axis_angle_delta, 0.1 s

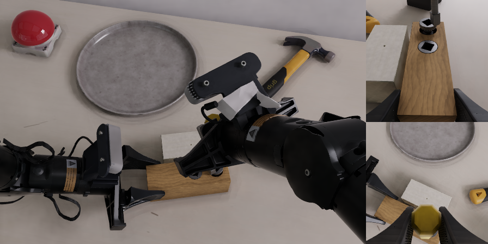R 344 -47 195, 47 45 -76, 68 -74 -1, 24. L 312 41 43, 30 -83 -48, -94 -35 1, 48. Camera 92 -52 632, 50 9 -86, 19 -98 0

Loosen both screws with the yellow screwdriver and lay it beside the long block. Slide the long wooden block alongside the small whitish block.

right position: 0.2 0.4 1.0; rotation: 0.07 -0.15 -0.99 15.4; gripper: 0.0
left position: 0.0 0.0 0.0; rotation: 0.81 -0.58 0.11 0.1; gripper: 0.5
